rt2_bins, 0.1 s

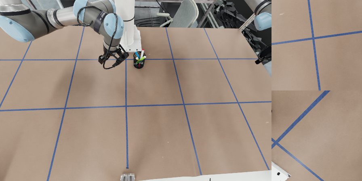R 318 -110 149, -29 -25 -92, 72 -69 -4, 88. L 466 760 262, 9 5 -99, -14 -99 -6, 88. Camera 802 9 703, -41 7 -91, 6 100 5

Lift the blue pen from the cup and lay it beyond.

0 114 153 132 125 131 137 0 128 128 128 128 128 128 0
